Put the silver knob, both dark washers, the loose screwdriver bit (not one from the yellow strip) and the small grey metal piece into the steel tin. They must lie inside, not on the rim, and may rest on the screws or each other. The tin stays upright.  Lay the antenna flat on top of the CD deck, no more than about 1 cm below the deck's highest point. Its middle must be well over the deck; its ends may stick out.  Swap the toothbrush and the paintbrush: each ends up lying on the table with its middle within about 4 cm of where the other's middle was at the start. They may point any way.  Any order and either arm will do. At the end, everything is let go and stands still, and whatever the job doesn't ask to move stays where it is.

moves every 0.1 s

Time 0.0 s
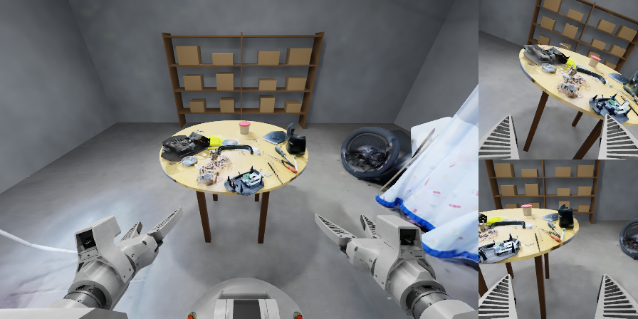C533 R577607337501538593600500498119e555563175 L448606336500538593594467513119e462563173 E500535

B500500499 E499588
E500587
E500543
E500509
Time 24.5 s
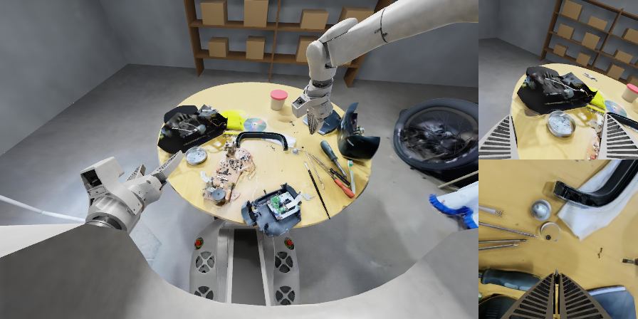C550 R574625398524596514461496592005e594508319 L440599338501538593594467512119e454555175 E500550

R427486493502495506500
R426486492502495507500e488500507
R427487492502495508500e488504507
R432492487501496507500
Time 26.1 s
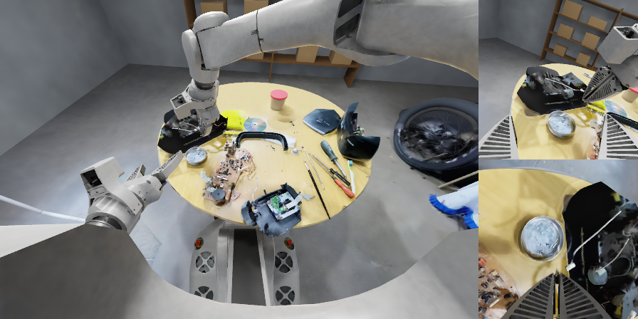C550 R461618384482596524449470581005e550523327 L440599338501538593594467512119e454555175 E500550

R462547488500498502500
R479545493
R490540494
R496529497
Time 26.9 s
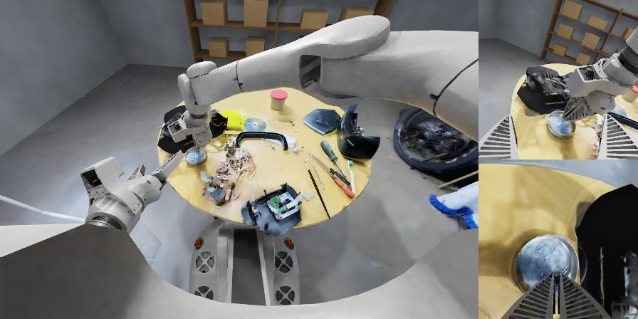C550 R454637381481595524449470581005e542537323 L440599338501538593594467512119e454555175 E500550

R496502499
R497501500
R497501500
R498501500
R498501499
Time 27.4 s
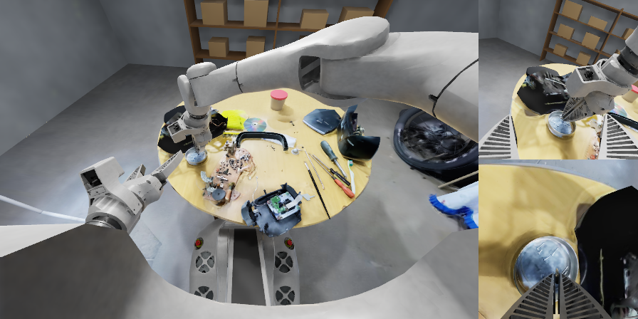C550 R454637381481595524448470580005e542537323 L440599338501538593594467512119e454555175 E500550

hold
hold
hold
R500500500499500500514
R500500500499500500509
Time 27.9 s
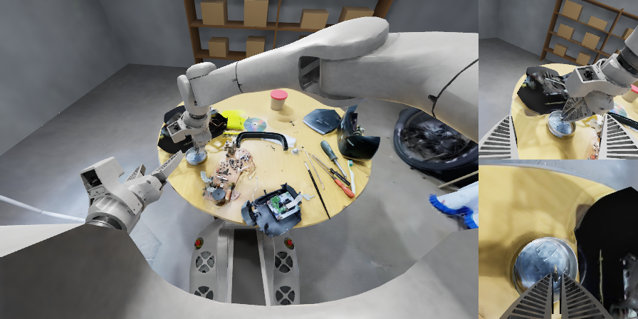C550 R453637382481595524448470580012e542537323 L440599338501538593594467512119e454555175 E500550

hold
hold
hold
hold
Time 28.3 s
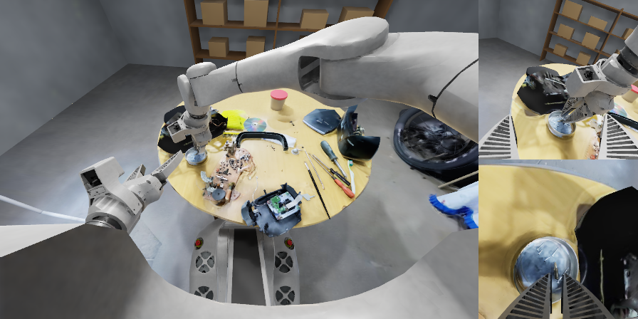C550 R453637381481595523448470580014e542537323 L440599338501538593594467512119e454555175 E500550

R500491500
R500482500
R508465499500501500523
R517454496500502500523
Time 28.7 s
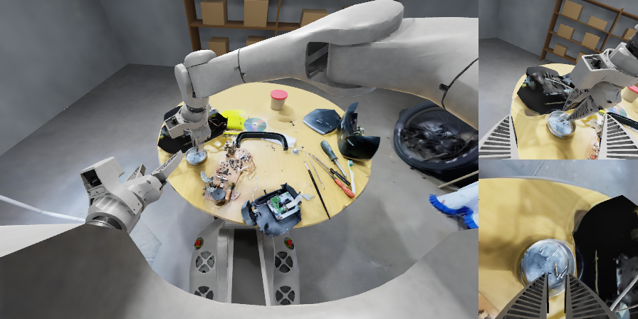C550 R454629379481596522448471580029e546532325 L440599338501538593594467512119e454555175 E500550

R534451491499504499513
R547454485498505498500
R560471479497507497500e551481505
R567487476496508497500e555493501
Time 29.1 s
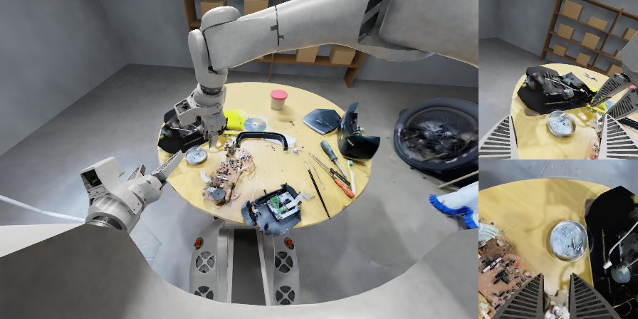C550 R473614370485597520453475584036e562521328 L440599338501538593594467512119e454555175 E500550

R572498472495508497500
R572500470494509497500
R570499472495509497500
R569500473496509497500
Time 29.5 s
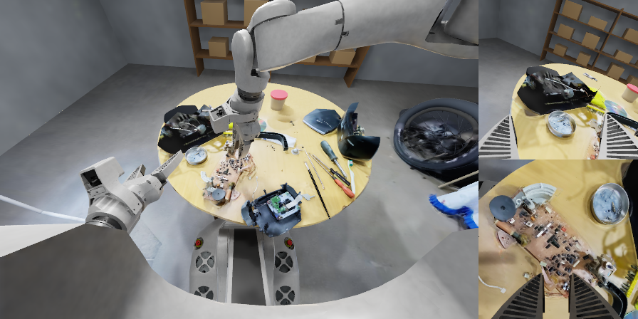C550 R500615357491599513461484591036e583520324 L440599338501538593594467512119e454555175 E500550

R570504472495509497500
R570508471495509497500
R570511470495509497500
R568513470495509497500
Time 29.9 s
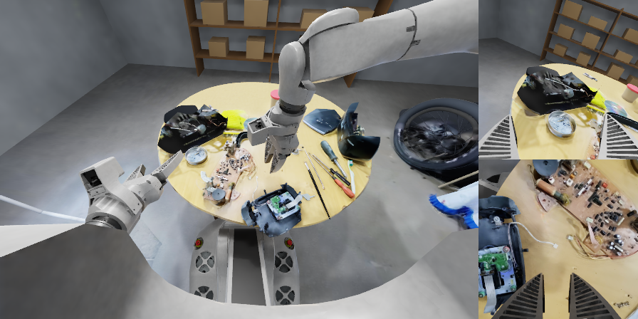C550 R527619343496600506471493595036e603520314 L440599338501538593594467512119e454555175 E500550

R567514472496508498500
R566513473497508498500
R556510475497506499500
R547508480498504499500
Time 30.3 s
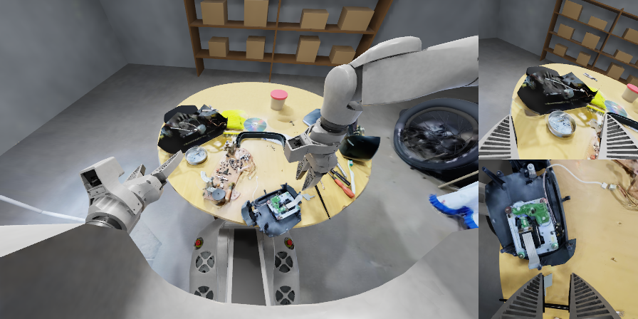C550 R552626331500600500479500598036e619520297 L440599338501538593594467512119e454555175 E500550

R531504489
R519501494501502501500
R509499498
R502498500
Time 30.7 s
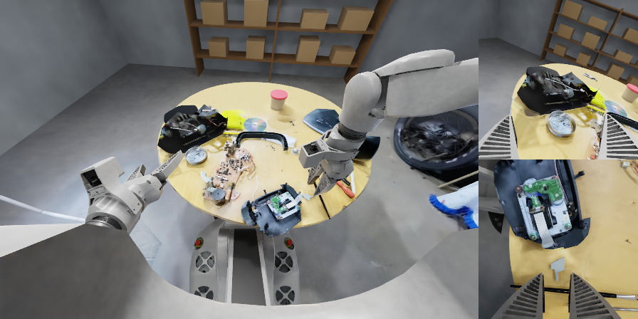C550 R559627329500600500481500598036e625521287 L440599338501538593594467512119e454555175 E500550

hold
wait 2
R499511501
R498520501
R498524499
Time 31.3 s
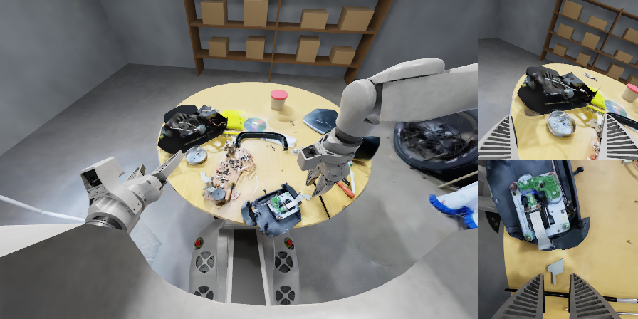C550 R559631330500600501481499598036e624522288 L440599338501538593594467512119e454555175 E500550

R498515498
R499512498
R499512500
R499512499
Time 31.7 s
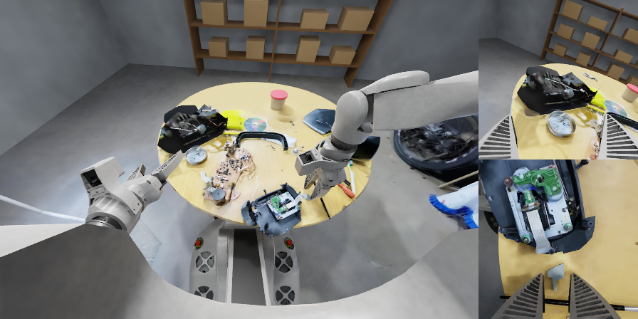C550 R559636329500600501481499598036e624525289 L440599338501538593594467512119e454555175 E500550

R499510499
R499508499
R499507500
R500507500e497499506
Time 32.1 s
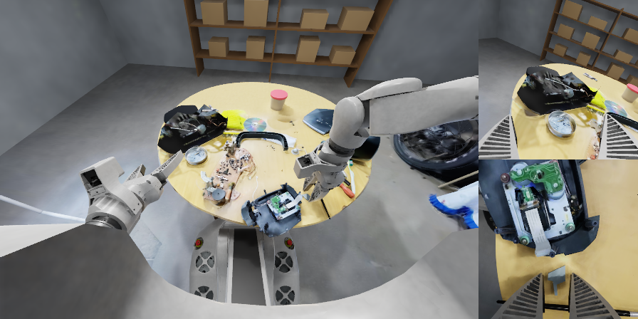C550 R559639329500600500481500598036e623526290 L440599338501538593594467512119e454555175 E500550

R500506500e497499506
R500504502
R499504502
R499504500
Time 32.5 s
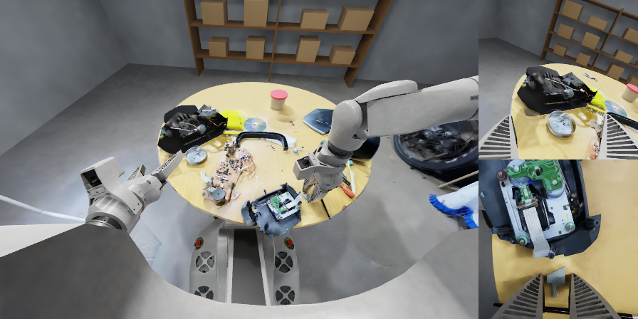C550 R559641329500600501481499598036e623525290 L440599338501538593594467512119e454555175 E500550

R499502499
R500501500499501500495
R500501500499501500495
R500501500500500500495
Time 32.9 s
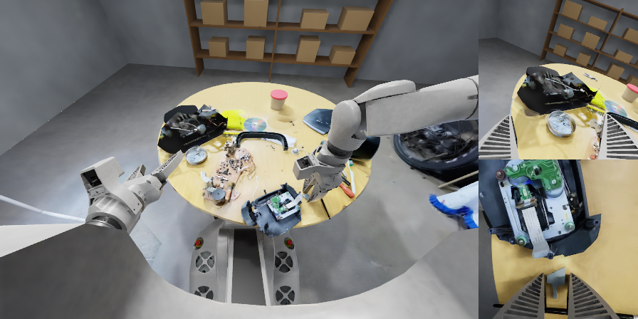C550 R559641329500600500481500598030e623525291 L440599338501538593594467512119e454555175 E500550

hold
hold
hold
R500501500500500500495
R500501500500500500495
